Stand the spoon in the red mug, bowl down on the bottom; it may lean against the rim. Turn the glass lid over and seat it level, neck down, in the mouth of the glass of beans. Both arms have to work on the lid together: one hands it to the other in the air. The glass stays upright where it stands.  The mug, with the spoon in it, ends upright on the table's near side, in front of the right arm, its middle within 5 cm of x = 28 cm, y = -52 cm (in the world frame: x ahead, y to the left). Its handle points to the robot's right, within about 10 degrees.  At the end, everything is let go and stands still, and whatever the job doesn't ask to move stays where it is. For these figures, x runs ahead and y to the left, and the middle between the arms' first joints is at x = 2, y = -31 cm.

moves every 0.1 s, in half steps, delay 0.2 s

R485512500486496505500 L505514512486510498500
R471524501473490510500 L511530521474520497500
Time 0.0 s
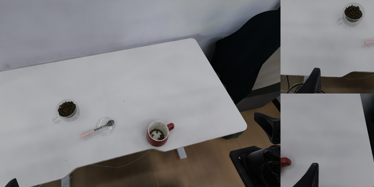C560 R580587293482565574596497526100 L428587249478568570595498532100

R458534502462488513491 L515542531466528495492
R454540503457488514491 L519544538464532495492
R450542504456490511491 L520544542466534495492
R447542505456492511495 L522546545468536496495
R444542508458494510492 L524548545468538498493
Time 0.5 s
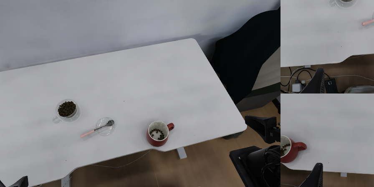C560 R573593292473578557594508533091 L430595253488582556598502519092

R442544510459494508494 L523550547469538498495
R436548508458496504490 L521552547471538501492
R432552509457500499493 L521552547471538501494
R431554511460504494488 L522550545473538501492
R433556514465506491491 L522548545477536502494
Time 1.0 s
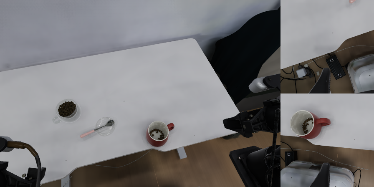C560 R561603292467590527591524533077 L433605261500594535600502493081

R443542512475506494500 L517536537485528500500
R440540516481508493491 L516532541487526501494
R434542514481508493491 L518532544487528503494
R434542514484508492495 L518530542489528501500
R432544516487510493490 L518534544489530503494
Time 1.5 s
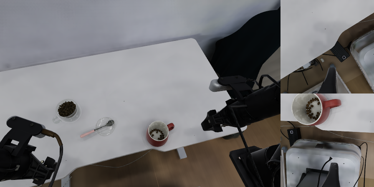C560 R550615293475597505594523526061 L436615266505598517596500471070

R430548515489512493491 L517540546489532503494
R434544514493514494500 L515538545491530504500
R433546514495516497490 L515538545493532504493
R428548515497516497490 L517542546495534505494
R433546514498516500495 L516538543495532503500
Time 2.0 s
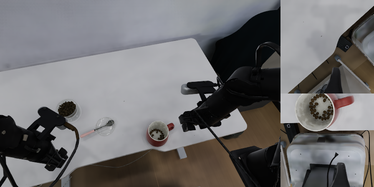C560 R538625294483598496597517518047 L440623273505600504588497453062

R456528511500512500500 L519546548497534503493
R477514509500506502500 L521552555497538503493
R490504506 L523556557500540502491
R492502506 L520550552501536502494
R492502506 L518542544502530500500
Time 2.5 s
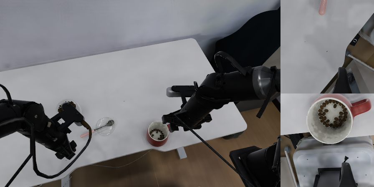C560 R530632295485599496598516510040 L443633281503600498575496434051

R494502507 L513526530502520500500
R497500505 L510520525502518500494
R497500503 L510520525504516501494
L510520525504514501500
L511518523504512501500
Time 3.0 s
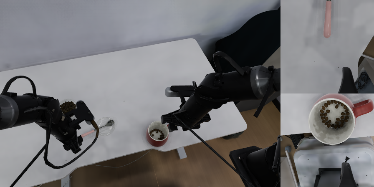C560 R529632295484599496598516510040 L445640286502600497564496423043

L509516521502512500500
L510516519502512499500
L510514519502512499500
L510514519504512499500
L509510515502508500500
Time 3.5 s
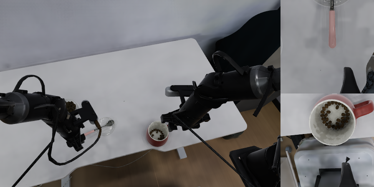C560 R529632296484599496598516510040 L445644289502600497558497419041

L508506510
L506502508
L504502507
L504502507
L505502505
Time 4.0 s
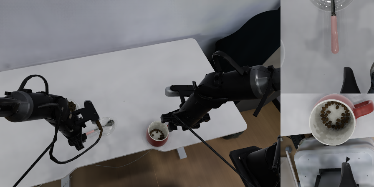C560 R529632296484599496598516510040 L446645291502600498556497417041

L503502503
hold
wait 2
R473512508 L495520511502498500500
R447524513 L490542522
R430530517500500498500 L487554528502496499500
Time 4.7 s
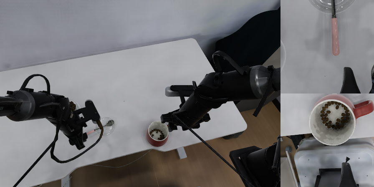C560 R528632296484599496598516510040 L447646291502600498555497416041

R424532516 L484558529500494498500
R424536516 L483558527
R430534515502500500500 L486556523
R449552508 L490560516
R465562501 L494560509
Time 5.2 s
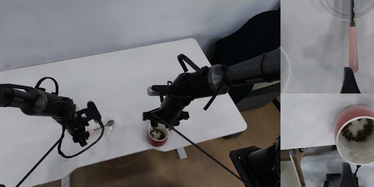C560 R514639300485599495598516508040 L444657296502600498556497417041

R478566498 L495556505502496500500
R484542496 L495534503
R487532495 L495516503
R489530495 L497502503
R489532495 L497500503
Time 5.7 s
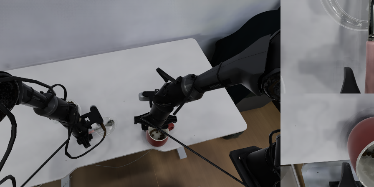C560 R509651302485599496599515508040 L444668297502600498556497417041

R491528494
R491522494
R491518494
R491516494
R493516494
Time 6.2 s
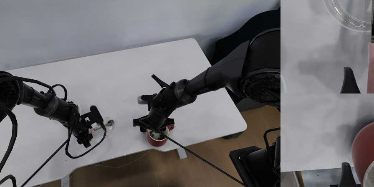C560 R507657301485599496599515508040 L444668297502600498556497418041

R493516494
R493512494
R496506493
R496500493
R498498493
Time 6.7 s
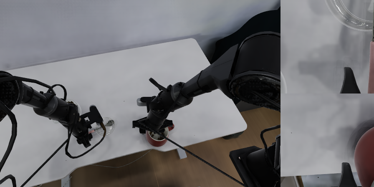C560 R507660301485599496599515508040 L443668297502600498557497418041

R498498493
R498498493
R499498496
hold
hold
hold
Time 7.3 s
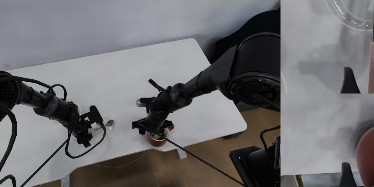C560 R506660301485599496598515509040 L443668297502600498557497418041

R500500500500500500460 L500500500500500500460
R500500500500500500460 L500500500500500500460
R500500500500500502476 L500500500500500500475
R500500500500500500495 L500500500500500500490
L500500500500500500490
L500500500500500500490
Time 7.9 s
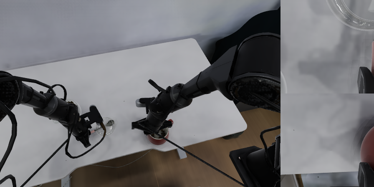C560 R506660301484599496598516510004 L443668297502600498557498418011

hold
R502484500 L488492491
R502468500 L473484483
R500456500 L471458478
R500448500 L472434479
